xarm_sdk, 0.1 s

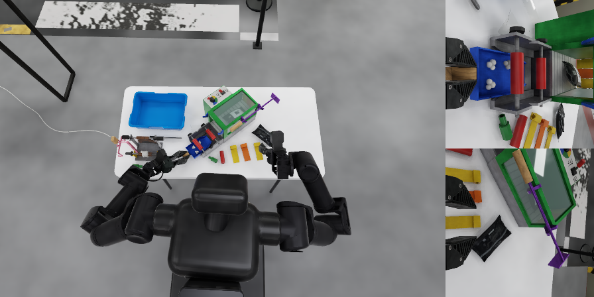R 397 -212 229, 63 13 -77, 20 -98 -1, 41. L 391 215 28, 58 -62 -53, -73 -68 0, 18. Camera -40 -22 1294, 36 2 -93, 6 -100 0
right.set_servo_cartesian([396.8, -211.9, 228.9, -179.5, -39.9, 11.1])
right.set_gripper_position(320)
left.set_servo_cartesian([390.9, 215.2, 27.9, 179.8, -57.9, -47.0])
left.set_gripper_position(143)

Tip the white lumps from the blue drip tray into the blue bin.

right.set_servo_cartesian([396.6, -211.6, 229.2, -179.5, -39.9, 11.1])
right.set_gripper_position(316)
left.set_servo_cartesian([361.2, 248.9, 32.0, 179.9, -58.0, -47.1])
left.set_gripper_position(0)
